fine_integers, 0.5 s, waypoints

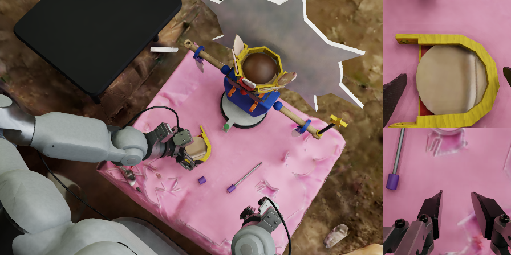R 326 -114 79, 32 1 -95, 2 -100 0, 35. L 373 158 13, 48 -36 -80, -43 -89 15, 100. Camera 158 -1 1275, 20 16 -97, 64 -77 0
32607,-11392,7896,-30941,-353,-5166,3548,37302,15820,1317,26878,-5475,8245,9956

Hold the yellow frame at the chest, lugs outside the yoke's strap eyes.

32870,-3694,6869,-31160,1825,-4904,3642,36949,15699,860,27596,-6094,8547,10028
